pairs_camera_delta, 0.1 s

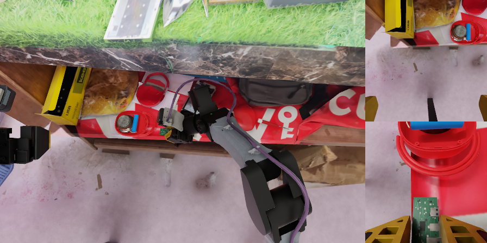R -47 33 789, -73 20 65, 9 -91 39, 23. L -328 28 477, 6 -9 99, 100 6 -5, 93. Camera 760, 0 -37 -93

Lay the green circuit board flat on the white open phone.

R: position x=+0 y=-14 z=-33 rotation rx=+1.8 ry=-1.5 rz=+0.1 grip=-7 | L: position x=+0 y=+0 z=+0
